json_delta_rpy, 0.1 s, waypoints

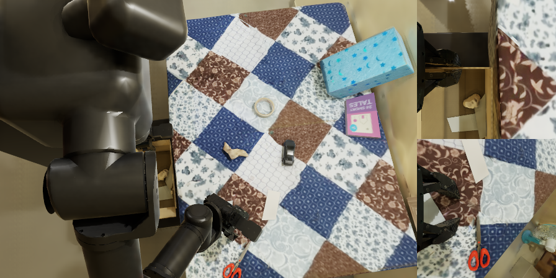R 258 -324 10, 31 -28 -91, -66 -75 0, 48. L -53 46 -92, 10 0 -100, 0 -100 0, 3. Camera 144 -295 1120, 3 28 -96, 99 -12 0

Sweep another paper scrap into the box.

{"right": {"position": {"x": -26.2, "y": 33.3, "z": 0.0}, "rotation": {"roll": 0.1, "pitch": 0.0, "yaw": -0.1}}, "left": {"position": {"x": -0.1, "y": -0.1, "z": 0.0}, "rotation": {"roll": 0.1, "pitch": 0.0, "yaw": 0.0}, "grip": 0.00}}
